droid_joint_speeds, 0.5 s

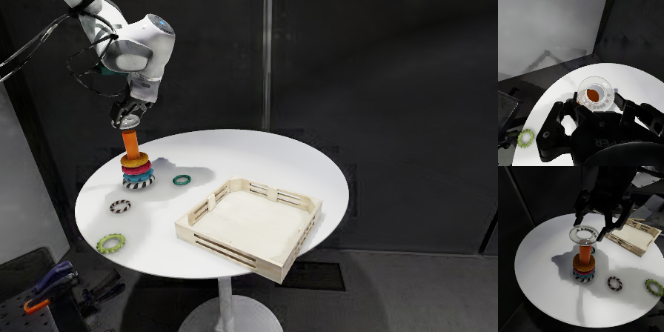R joints 10 22 20 -112 40 133 71, 506 402 220, -17 56 -81, 94 34 3, 83. Camera 184 -484 528, 61 64 -48, 72 -69 -1

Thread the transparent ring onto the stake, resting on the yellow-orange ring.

[0.00, 0.01, 0.00, 0.01, 0.00, 0.00, 0.00, 0.52]
